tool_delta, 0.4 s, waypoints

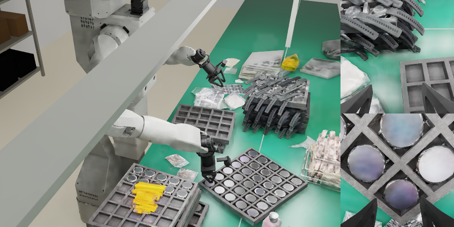R 189 1269 1323, 19 98 -2, -7 -1 -100, 52. L 298 1092 1904, 68 69 -24, -34 1 -94, 59. Base. Camera 1337, 0 56 83, 100 0 0

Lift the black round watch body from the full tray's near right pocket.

R498505505500500500501 L500500500500500500501 B500500500
